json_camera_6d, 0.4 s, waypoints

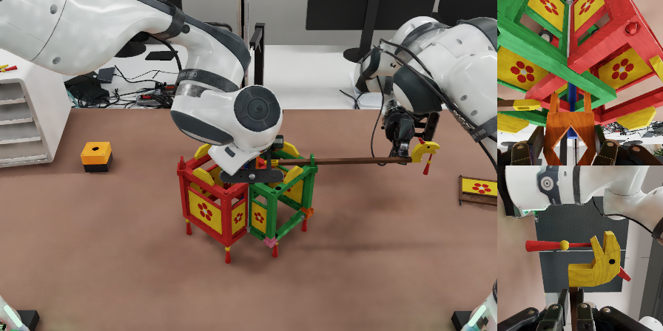R 370 -20 1040, -22 58 -78, 0 -80 -60, 10. L -2 -38 983, -4 16 99, -100 2 -4, 56. Camera 817, 1 -81 -59
{"right": {"position": [0.370, -0.020, 1.040], "rotation": [0.976, 0.132, -0.174, 0.002, -0.803, -0.595], "gripper": 0.010}, "left": {"position": [-0.002, -0.038, 0.983], "rotation": [0.026, 0.987, -0.156, -0.999, 0.020, -0.041], "gripper": 0.056}}

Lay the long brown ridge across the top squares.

{"right": {"position": [0.362, -0.021, 1.040], "rotation": [0.976, 0.133, -0.172, 0.006, -0.807, -0.590], "gripper": 0.000}, "left": {"position": [-0.002, -0.038, 0.983], "rotation": [0.025, 0.987, -0.157, -0.999, 0.019, -0.041], "gripper": 0.016}}
